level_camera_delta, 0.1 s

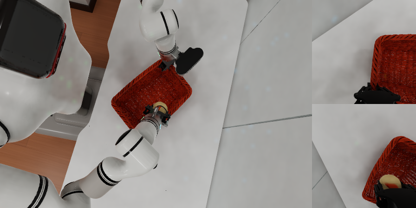R 11 743 96, 17 92 36, -91 0 41, 49. L 55 801 288, 11 99 10, -73 14 -66, 15. Camera 892, 0 99 16, 100 0 0

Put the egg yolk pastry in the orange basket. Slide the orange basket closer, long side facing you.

R475502503500493500488 L459501495499482501485
